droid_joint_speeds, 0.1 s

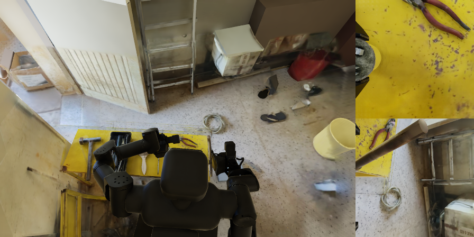R joints 28 -10 -11 -162 -19 81 1, 352 -227 242, 79 13 -60, 16 -99 0, 105. L joints -45 41 -75 -110 15 64 -44, 387 102 68, 1 -30 -96, -99 -12 3, 52. Camera -122 15 1332, 53 2 -85, 6 -100 1

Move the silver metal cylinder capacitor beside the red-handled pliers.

[0.00, 0.00, 0.00, 0.00, 0.00, 0.00, 0.00, 0.00, 0.06, -0.03, -0.02, 0.13, -0.04, -0.12, 0.05, 0.66]
